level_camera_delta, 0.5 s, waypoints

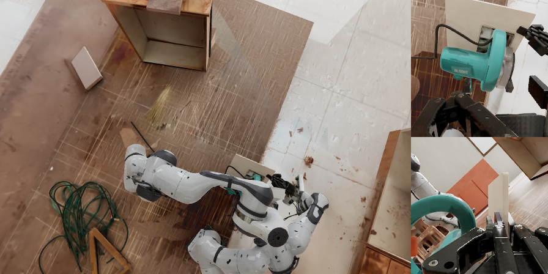R 364 1292 -22, -82 -18 54, 29 67 68, 8. L 233 1032 -114, 5 96 26, 99 -1 -17, 72. Camera 1501, -1 99 16, 100 1 0

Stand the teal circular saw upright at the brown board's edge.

R500500500500500500492 L510596495521527494501
